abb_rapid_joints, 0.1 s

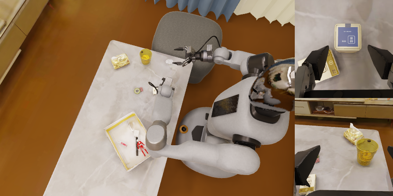R joints -112 66 58 125 32 -6 -16, 381 -352 264, 95 14 -28, 14 -99 -1, 98. L joints -14 -86 88 -83 -69 28 7, 362 -212 69, -2 -50 -87, -100 4 0, 63. Camera 361 324 1360, 8 -30 -95, -96 -29 1
T_ROB_R: MoveAbsJ [-112.4,65.9,57.8,124.9,31.7,-6.1,-15.6], vmax, fine, tool0;
T_ROB_R: g_MoveTo 98.4;
T_ROB_L: MoveAbsJ [-14.3,-85.8,87.8,-83.2,-68.6,28.4,7.1], vmax, fine, tool0;
T_ROB_L: g_MoveTo 63.4;

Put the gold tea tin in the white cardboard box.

T_ROB_L: MoveAbsJ [-12.9,-87.4,88.3,-80.8,-68.2,27.5,7.2], vmax, fine, tool0;
T_ROB_L: g_MoveTo 63.5;
